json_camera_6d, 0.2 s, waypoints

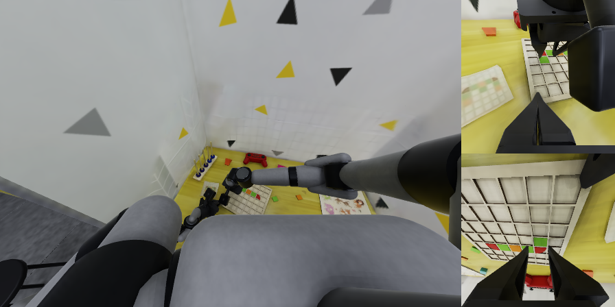R 33 192 688, 21 57 79, -85 -30 44, 34. L -54 249 654, 64 -9 76, 73 38 -57, 0. Base. Camera 664, 0 -69 -72
{"right": {"position": [0.033, 0.192, 0.688], "rotation": [-0.489, 0.765, -0.419, -0.846, -0.300, 0.441], "gripper": 0.034}, "left": {"position": [-0.054, 0.249, 0.654], "rotation": [0.244, -0.919, -0.310, 0.727, 0.385, -0.569], "gripper": 0.000}, "base": [0.000, 0.000, 0.000]}

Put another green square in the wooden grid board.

{"right": {"position": [0.082, 0.194, 0.678], "rotation": [-0.625, 0.685, -0.374, -0.758, -0.419, 0.500], "gripper": 0.036}, "left": {"position": [-0.053, 0.251, 0.653], "rotation": [0.246, -0.920, -0.304, 0.729, 0.382, -0.568], "gripper": 0.000}, "base": [0.000, 0.000, -0.001]}
